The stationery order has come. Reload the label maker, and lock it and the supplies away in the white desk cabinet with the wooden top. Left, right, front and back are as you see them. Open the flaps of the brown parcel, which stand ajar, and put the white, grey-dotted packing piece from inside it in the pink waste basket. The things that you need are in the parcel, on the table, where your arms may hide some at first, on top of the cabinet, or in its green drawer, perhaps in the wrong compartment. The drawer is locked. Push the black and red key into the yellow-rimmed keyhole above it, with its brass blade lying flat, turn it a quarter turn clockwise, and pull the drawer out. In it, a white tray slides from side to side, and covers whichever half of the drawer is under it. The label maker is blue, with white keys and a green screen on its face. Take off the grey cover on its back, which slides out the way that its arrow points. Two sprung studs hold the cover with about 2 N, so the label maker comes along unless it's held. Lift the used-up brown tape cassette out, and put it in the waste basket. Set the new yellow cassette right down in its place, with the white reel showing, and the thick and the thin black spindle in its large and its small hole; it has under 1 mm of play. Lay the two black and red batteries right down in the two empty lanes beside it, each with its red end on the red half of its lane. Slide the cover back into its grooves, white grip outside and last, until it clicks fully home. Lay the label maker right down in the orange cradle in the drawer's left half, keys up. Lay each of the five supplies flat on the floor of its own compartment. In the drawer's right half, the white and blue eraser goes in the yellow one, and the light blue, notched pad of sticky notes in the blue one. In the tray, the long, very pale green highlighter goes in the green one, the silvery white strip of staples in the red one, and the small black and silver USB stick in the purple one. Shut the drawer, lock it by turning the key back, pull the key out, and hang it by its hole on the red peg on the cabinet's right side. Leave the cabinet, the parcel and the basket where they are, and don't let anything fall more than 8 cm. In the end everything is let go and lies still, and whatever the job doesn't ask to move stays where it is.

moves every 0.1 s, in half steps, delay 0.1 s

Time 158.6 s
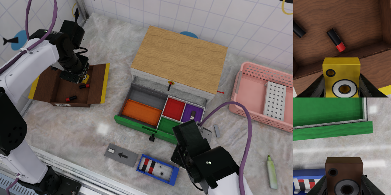C567 R533660269501598519590508456033 L437663340495599512533490594033

R533452556515500505490 L547450459511532496490
R531462557514498503490 L548452461511532494490
R535472560512498504490 L549458459511532494490
R546470573514500503490 L557460445509536495490
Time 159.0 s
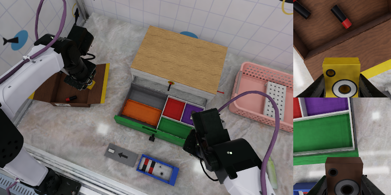C567 R542655278500597524588512454033 L445659331496599512548491587033

R537470565516500503490 L550460456511532494490
R534468569518498502490 L550458456510532492490
R536468574520496503490 L549462454510532492490
R547466587522498503490 L554464444508536493490
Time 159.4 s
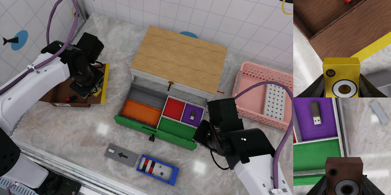C567 R549654285500596527587513453033 L452658324497599512560492580033

R539468573522500501490 L548466457508530493490
R539468573522498501490 L548468457508530493490
R542468574522498501490 L549470454508532493490
R555468586523500500490 L556470443508536493490
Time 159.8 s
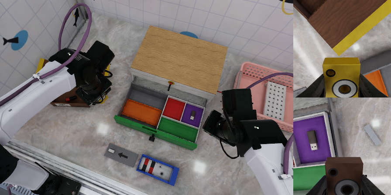C567 R557654292501595530586515451033 L459657317498599511570493572033

R546470573521500499490 L547470453509530490490
R545472571521498499490 L546470456509530490490
R546470575521498499490 L547474453507530491490
R561470584523498498490 L555476446507536491490
